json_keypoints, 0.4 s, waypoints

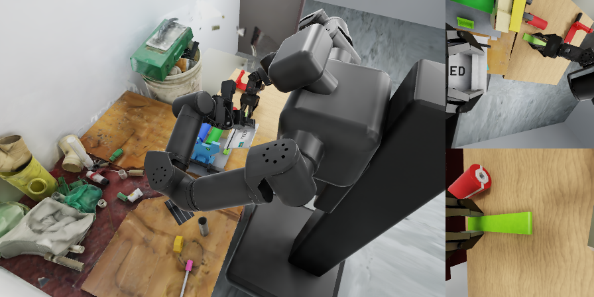R 309 -339 -13, 3 49 -87, -100 7 1, 25. L 223 -122 200, -33 -54 -77, -89 -10 45, 60. Camera -1 540 1028, 25 -52 -82, -90 -44 0
{"right": {"points": [305.3, -397.7, 92.1, 331.2, -340.8, -12.8, 286.0, -337.6, -12.4]}, "left": {"points": [262.9, -57.4, 292.2, 187.3, -126.3, 217.8, 258.1, -118.3, 181.4]}}

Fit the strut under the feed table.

{"right": {"points": [305.2, -397.8, 92.1, 318.5, -339.9, -12.7, 298.6, -338.5, -12.5]}, "left": {"points": [265.9, -67.3, 288.2, 206.5, -132.2, 204.4, 240.7, -129.8, 187.0]}}
